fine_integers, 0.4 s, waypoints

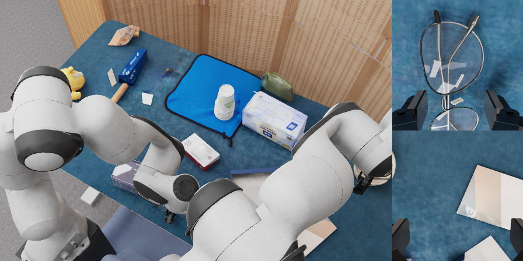R 505 -463 288, 0 -2 -100, -100 3 0, 85. L 242 -5 27, 9 23 -97, -97 -19 -14, 49. Camera -118 -309 1319, 43 26 -86, 52 -86 0
50498,-46325,28817,21722,-22483,207,8496,24211,-482,2719,-22488,18263,1122,4914

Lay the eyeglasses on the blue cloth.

50498,-46325,28817,21733,-22484,195,8495,24285,-576,2744,-22543,18320,1157,2
